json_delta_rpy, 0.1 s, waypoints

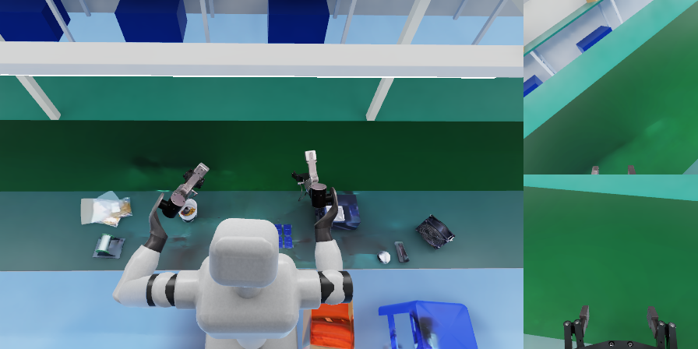R 569 -241 125, 80 8 -59, 11 -99 1, 71. L 549 230 154, 85 -22 -47, -44 -78 -44, 36. Camera -193 -18 1322, 53 -2 -85, -2 -100 2

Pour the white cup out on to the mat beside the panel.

{"left": {"position": {"x": -9.1, "y": 1.5, "z": -0.4}, "rotation": {"roll": 7.6, "pitch": -2.6, "yaw": -6.7}, "grip": 0.50}}
